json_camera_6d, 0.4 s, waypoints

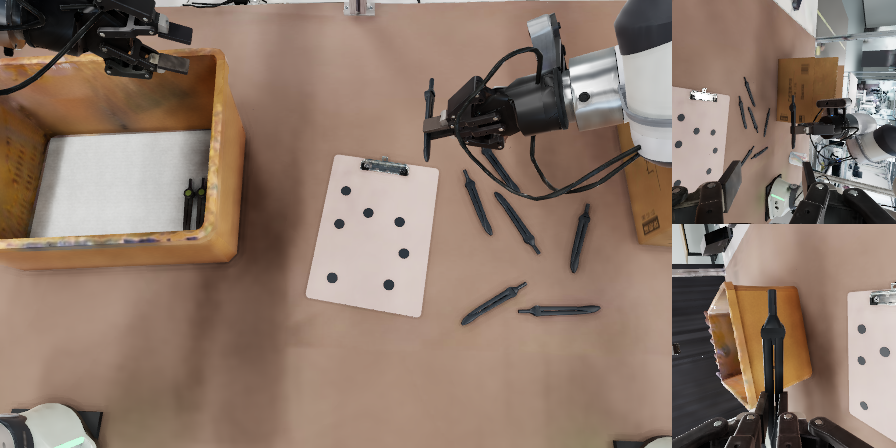R 141 -136 639, -83 11 55, 54 42 73, 12. L -195 -221 573, 93 14 33, 36 -33 -87, 55. Camera 853, -6 -33 -94
{"right": {"position": [0.141, -0.136, 0.639], "rotation": [0.155, -0.899, 0.409, 0.538, 0.424, 0.728], "gripper": 0.012}, "left": {"position": [-0.195, -0.221, 0.573], "rotation": [0.012, -0.934, 0.358, 0.360, -0.329, -0.873], "gripper": 0.055}}

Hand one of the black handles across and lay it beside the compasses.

{"right": {"position": [0.006, -0.159, 0.597], "rotation": [0.032, -0.936, 0.349, 0.095, 0.351, 0.932], "gripper": 0.000}, "left": {"position": [-0.129, -0.202, 0.592], "rotation": [0.018, -0.942, 0.336, 0.119, -0.331, -0.936], "gripper": 0.056}}
